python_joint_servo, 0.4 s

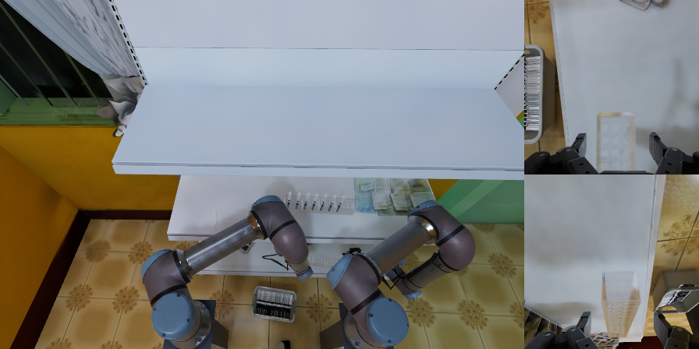R joints 33 4 95 -149 -59 -148, 384 -394 87, 13 76 -64, -99 17 0, 76. L joints 32 -1 80 -165 -86 42, 432 -111 88, 1 9 -100, 98 -18 0, 77. Camera -109 29 1656, 57 3 -82, 2 -100 -2
right.servo_j([0.581, 0.072, 1.666, -2.597, -1.029, -2.584])
right.gripper.move(0.076)
left.servo_j([0.552, -0.016, 1.392, -2.873, -1.505, 0.736])
left.gripper.move(0.077)

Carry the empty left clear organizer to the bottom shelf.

finish()
